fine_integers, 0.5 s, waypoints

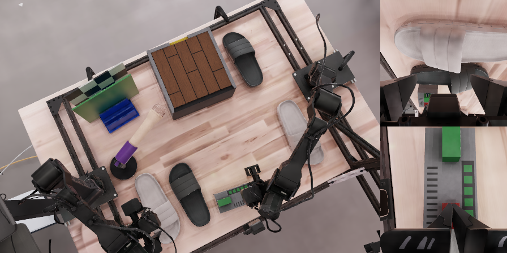R -263 -24 64, 5 42 -90, 99 -14 -1, 0. L -195 311 117, 1 -50 -87, 100 2 0, 78. Camera -164 170 1386, 16 -9 -98, -45 -89 1
-26276,-2430,6438,-21270,-18380,-4681,0,-19541,31141,11746,19052,19483,-5110,7831

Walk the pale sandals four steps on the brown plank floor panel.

-23967,-11443,12184,-21987,-18516,-4995,4455,-19515,31144,11740,19052,19483,-5110,7906
